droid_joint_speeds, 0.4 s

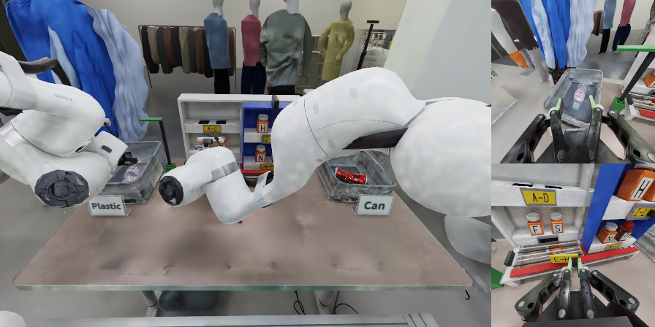R joints 40 34 17 -96 -88 113 116, 587 72 117, 87 -27 -41, -23 -96 15, 14. L joints 16 -28 -18 -154 128 159 -144, 516 419 206, 87 34 -35, 36 -93 0, 59. Camera -58 15 561, 83 -3 -55, -2 -100 2

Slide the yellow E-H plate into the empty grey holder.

[-0.03, 0.21, -0.13, 0.22, -0.14, 0.10, 0.34, 1.00, 0.00, 0.00, 0.00, 0.00, 0.00, 0.00, 0.00, 0.33]
